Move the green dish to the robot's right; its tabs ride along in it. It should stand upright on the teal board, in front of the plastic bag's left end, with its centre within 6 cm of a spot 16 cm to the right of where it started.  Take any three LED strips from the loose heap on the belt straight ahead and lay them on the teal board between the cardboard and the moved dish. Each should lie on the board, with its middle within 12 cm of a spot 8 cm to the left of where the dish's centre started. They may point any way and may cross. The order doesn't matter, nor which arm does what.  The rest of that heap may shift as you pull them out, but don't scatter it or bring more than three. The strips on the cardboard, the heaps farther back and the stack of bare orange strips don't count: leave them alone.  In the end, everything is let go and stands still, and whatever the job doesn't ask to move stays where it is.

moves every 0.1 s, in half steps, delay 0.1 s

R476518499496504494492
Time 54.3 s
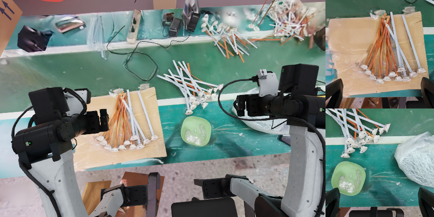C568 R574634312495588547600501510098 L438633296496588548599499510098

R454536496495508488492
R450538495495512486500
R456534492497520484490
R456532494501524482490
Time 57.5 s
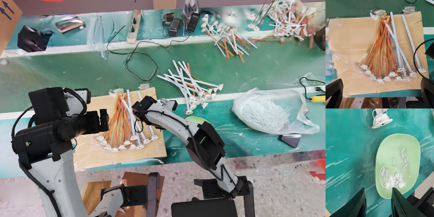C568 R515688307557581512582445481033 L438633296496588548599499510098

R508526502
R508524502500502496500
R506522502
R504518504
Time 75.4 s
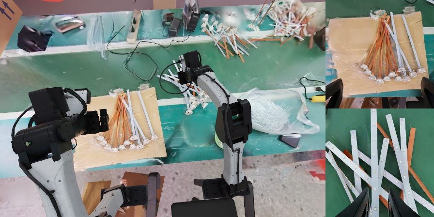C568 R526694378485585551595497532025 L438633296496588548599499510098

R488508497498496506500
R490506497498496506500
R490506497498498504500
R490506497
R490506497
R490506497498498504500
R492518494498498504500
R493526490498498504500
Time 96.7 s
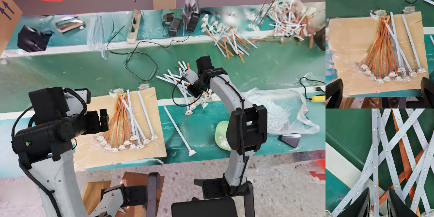C568 R533694356475594524567499574023 L438633296496588548599499510098

R505542478492500498500
R505546478492500498500
R507546476490500497500
R507544478490500497500
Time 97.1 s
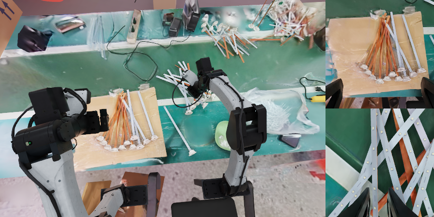C568 R534696356475593525567499574023 L438633296496588548599499510098

R507538480490500497500
R505532478490500497500
R505528480492500498500
R505526480492500498500
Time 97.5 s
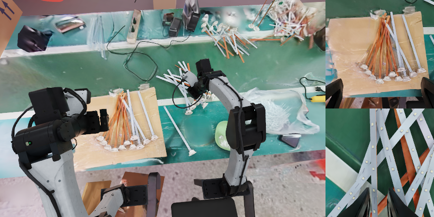C568 R534699356475594524567499574023 L438633296496588548599499510098

R505524480492500498500
R505524478492500498500
R505524478492500498500
R505524478492500498500
R505522480492500498500
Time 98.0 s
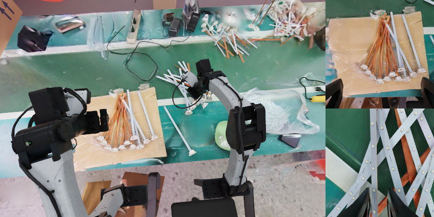C568 R534699356475594524567499574023 L438633296496588548599499510098

R505522480492500498500
R503516486494500498500
R503516486494500498500
R503516486494500498500
R503516486494500498500
R503516486494500498500
R503516486494500498500
R503514488
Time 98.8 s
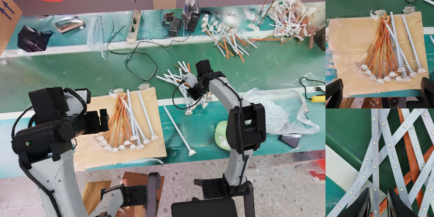C568 R534700354475594523567500574023 L438633296496588548599499510098

R502510492
R502506494
R502504496
R500502496
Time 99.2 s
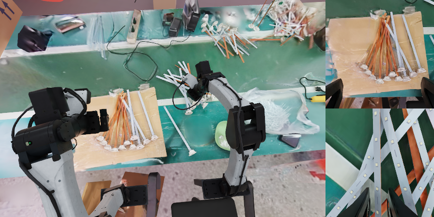C568 R534701354475595521567501574023 L438633296496588548599499510098

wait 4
R502502498498500500495
R502502498500500500495
R500500498500500500490
R500500500500500500490
R500496502502500500492
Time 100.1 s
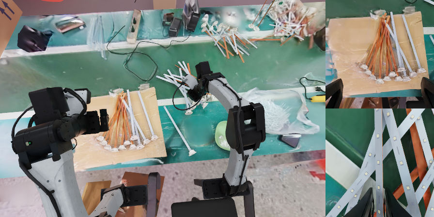C568 R535702353476595520567501574013 L438633296496588548599499510098

R500496504502500500495
R500496502502500500495
R500496504502500500495
R500496504502500500495
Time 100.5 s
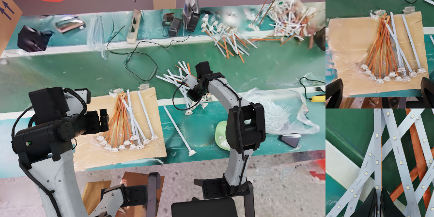C568 R535702353476595520567501574007 L438633296496588548599499510098

R498472506508500502505
R498448508514500503500
R497420510520500505500
R495390514526500507500
R494364502526504507500
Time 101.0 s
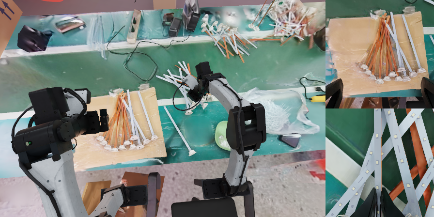C568 R535700352475595521567501574007 L438633296496588548599499510098

R491356482520510505500
R490364453508520502500
R485374433498528498500
R481386437496530498500
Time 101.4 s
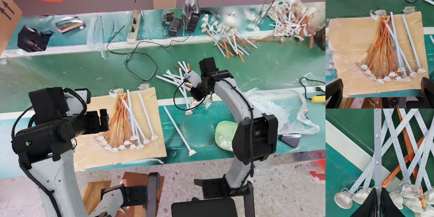C568 R535686345477595522570500571007 L438633296496588548599499510098

R484394453502530498500
R491414486510524501500
R496432504514516503500
R497444514516510505500
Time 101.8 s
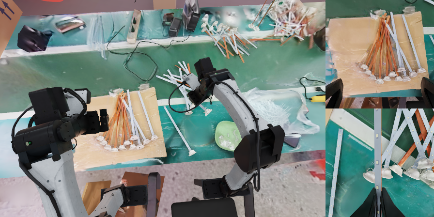C568 R533678336482597517577504564007 L438633296496588548599499510098

R497450512514506503500
R495450510516506503500
R495448512516506503500
R495450512516504505500
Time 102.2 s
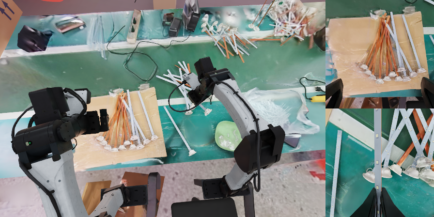C568 R533677336482597517578503562007 L438633296496588548599499510098

R495450512516504505500
R495450512516504505500
R495450512516504505500
R495450512516504505500
R495448512516504503500
R495450512516504503500
R495450512516502505500
R493450512516502505500
R493448512516502505500
R495448512516502503500
R495450512516502503500
R495450512516502503500
R493448512516502505500
R493448512516502505500
R493448512516502505500
R495450512516502505500
R495450512516502503500
R495454510514502503500
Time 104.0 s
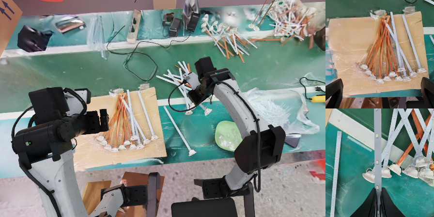C568 R533676336482597518579503562007 L438633296496588548599499510098

R495460510512502503500
R496464508512502503500
R496464508510502503500
R496464506510502503500
R493480480510502503500
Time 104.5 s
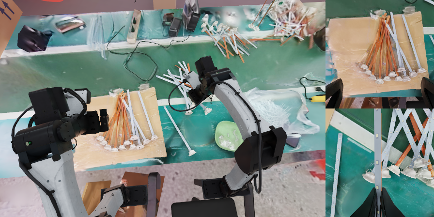C568 R533675337482596519579503562007 L438633296496588548599499510098

R490496453510502503500
R493500450508502502500
R493508442
R493518440
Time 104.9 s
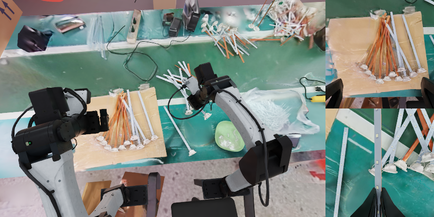C568 R532676330481596521578502562007 L438633296496588548599499510098

R494528424
R495516444502504500500
R497516446
R495522444504504500500
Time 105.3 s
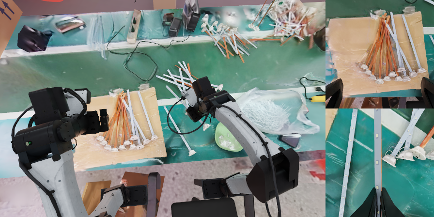C568 R531681319481596521578502563007 L438633296496588548599499510098

R494530426
R495520446
R496526452504506500500
R496536452504506500500
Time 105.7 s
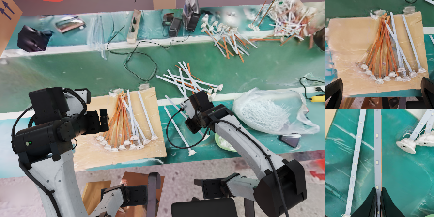C568 R530687309481596520577502563007 L438633296496588548599499510098

R499546442
R500548458
R499546476504506500500
R501544484504506498500
